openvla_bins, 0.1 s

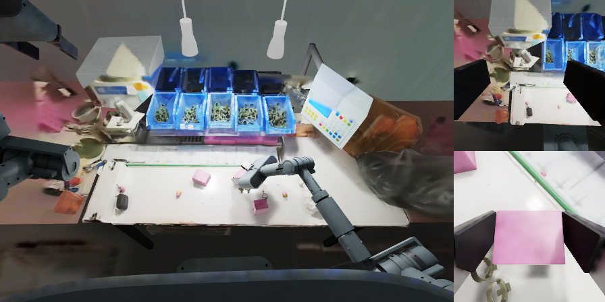R 58 104 939, -45 17 88, 64 -62 45, 70. L -429 -245 534, -3 2 100, 100 -1 3, 88. Base. Head -2 54. Camera 853, 0 -58 -82

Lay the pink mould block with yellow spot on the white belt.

128 128 128 128 128 128 86 128 128 128 128 128 128 254 128 128 128 128 128
